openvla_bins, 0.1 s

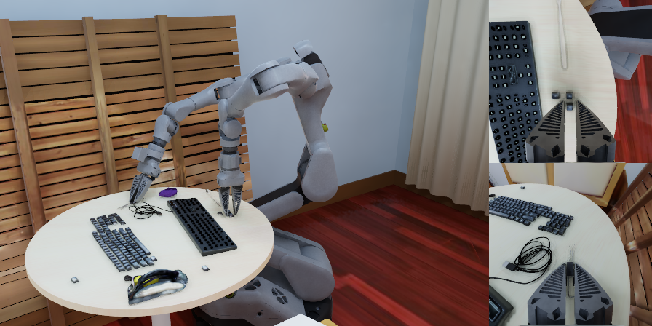R -447 149 1900, -36 92 -17, -79 -21 57, 18. L -53 186 1798, 0 95 31, 94 -11 32, 27. Base. Camera 809, 0 -94 -34

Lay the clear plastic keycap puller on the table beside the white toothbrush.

128 128 128 128 128 128 21 128 128 128 128 128 128 59 128 128 128
